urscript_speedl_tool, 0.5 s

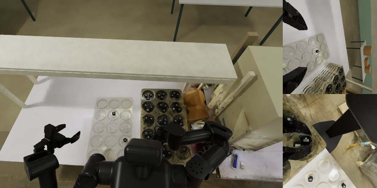R 71 1113 240, -21 93 -29, -76 3 65, 29. L -419 982 370, 35 56 75, 91 -2 -41, 105. Camera 1371, 1 84 54, 100 -1 0

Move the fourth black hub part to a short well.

speedl(in_tool([-0.067, -0.087, -0.073, -0.18, 0.01, 0.45]), a=5) # right
rq_move(218) # right
speedl(in_tool([0.000, 0.000, 0.000, 0.00, 0.00, 0.00]), a=5) # left
rq_move(0) # left
